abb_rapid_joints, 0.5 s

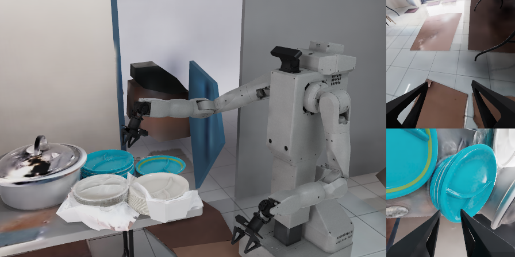R joints -56 -40 36 62 35 10 71, 826 -396 137, 49 15 -86, 83 24 51, 41. L joints -6 8 0 -97 0 40 0, 596 285 -155, 78 8 -62, -2 -99 -15, 89. Torso joints -450. Base. Camera 1521 1409 922, -49 -80 -34, -85 52 0
T_ROB_R: MoveAbsJ [-55.6,-40.1,35.7,62.4,35.3,10.0,70.9], vmax, fine, tool0;
T_ROB_R: g_MoveTo 41.1;
T_ROB_L: MoveAbsJ [-5.7,8.5,-0.3,-96.8,-0.3,40.0,0.1], vmax, fine, tool0;
T_ROB_L: g_MoveTo 89.1;
Set_torso [-450.0];
Set_base [0.0,0.0,0.0];

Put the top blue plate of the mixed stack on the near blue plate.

T_ROB_R: MoveAbsJ [-52.2,-40.3,36.2,62.7,35.9,10.0,67.9], vmax, fine, tool0;
T_ROB_R: g_MoveTo 35.9;
T_ROB_L: g_MoveTo 89.0;
Set_base [-0.1,0.0,0.0];
